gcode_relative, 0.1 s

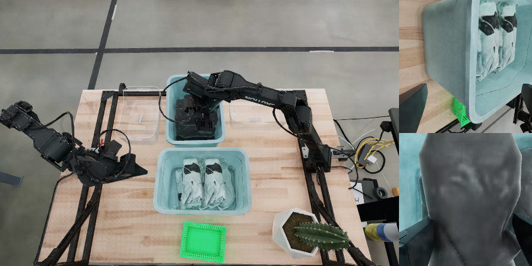R 158 23 180, 9 36 -93, 99 1 10, 62. L -87 220 233, 0 -68 -73, 0 -73 68, 80. Camera -260 7 934, 41 1 -91, 0 -100 -1

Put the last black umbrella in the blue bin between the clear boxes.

T1 G91 G1 X0.5 Y0.2 Z-4.5 A-0.5 B0.2 C0.1 S21.2
T2 G91 G1 X0.0 Y0.0 Z0.0 A0.0 B0.0 C0.0 S80.1
